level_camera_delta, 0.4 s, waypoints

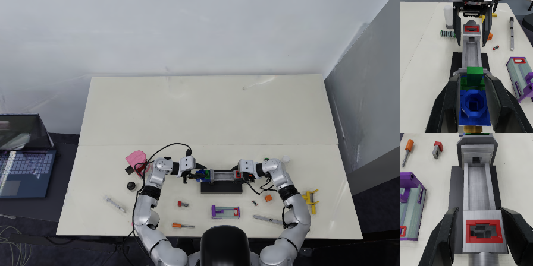R 121 1038 340, -81 59 -1, 0 0 100, 42. L 4 1001 341, 92 38 0, 0 -2 -100, 23. Camera 1138, -1 89 45, 100 1 0

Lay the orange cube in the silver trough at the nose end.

R501461500500503500499 L479493500500500500499
